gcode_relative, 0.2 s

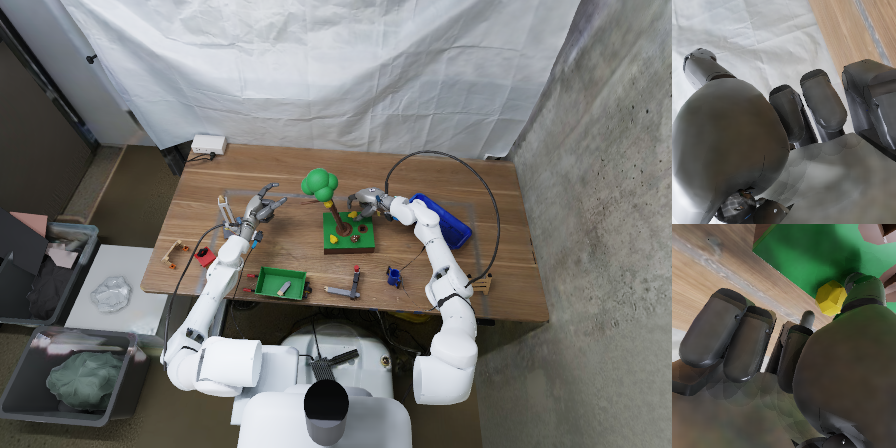R 667 -22 67, -11 36 -93, -93 -37 -4, 47, tips -33 -139 236, -31 -196 238, -7 -141 131, 15 -145 126, 32 -145 125. L 634 241 200, 46 -89 4, 81 40 -42, 95, tips -60 109 237, -62 219 236, -17 134 146, 1 139 144, 16 149 121. Camera -128 5 1299, 51 3 -86, 8 -100 2

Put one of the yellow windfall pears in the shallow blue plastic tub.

T1 G91 G1 X-0.9 Y-0.3 Z0.8 A0.1 B-0.1 C0.0 S35.2
T1 M100 (thumb) 2.2 -4.8 -0.9
T1 M100 (index) 1.6 4.6 -0.7
